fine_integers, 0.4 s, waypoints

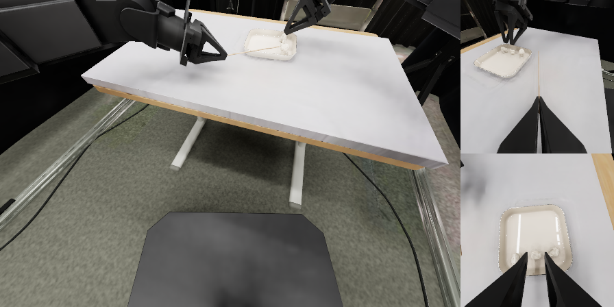R 730 -135 55, 18 59 -79, 95 -32 -2, 28. L 595 48 46, 16 -88 -44, -98 -18 1, 1. Base. Camera 219 24 226, 51 0 -86, 2 -100 1
73029,-13461,5450,-21500,-15375,-7219,2757,59512,4798,4604,17021,-14103,10540,114,0,0,0

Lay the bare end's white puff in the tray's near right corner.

75481,-13733,5224,-22572,-14193,-7584,2838,59505,4789,4606,17022,-14102,10541,0,-2,2,-6
